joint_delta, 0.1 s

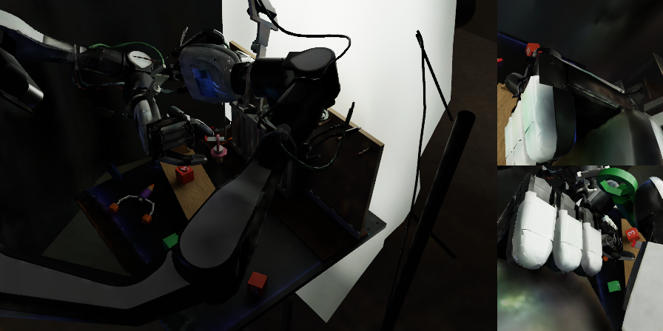R joints 16 -76 97 -109 93 -58, 479 -3 369, 50 61 -62, 76 -65 -1, 14, tips 38 91 63, 38 50 69, 24 73 2, 39 70 -12, 51 69 -27. L joints 24 -69 88 92 -86 79, 450 34 169, 60 -61 -52, -71 -70 0, 57, tips 8 -117 89, 9 -35 90, 14 -77 23, 30 -77 13, 48 -76 3. Camera 55 -595 775, 47 58 -67, 77 -63 0

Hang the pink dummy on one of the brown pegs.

R500500500500500500486t500500500 L503483496498518503494t500500500i500500500
